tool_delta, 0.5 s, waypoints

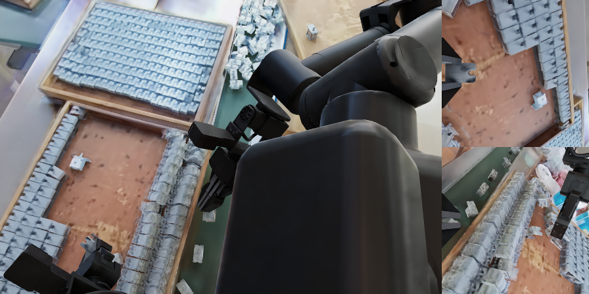R -29 656 170, -52 61 -60, -44 41 80, 5. L -247 659 75, -30 76 58, 65 -28 71, 21. Camera 830, 0 91 42, 100 0 0

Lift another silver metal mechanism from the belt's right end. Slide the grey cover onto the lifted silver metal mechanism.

R521493482509500502495 L493508495487502512479
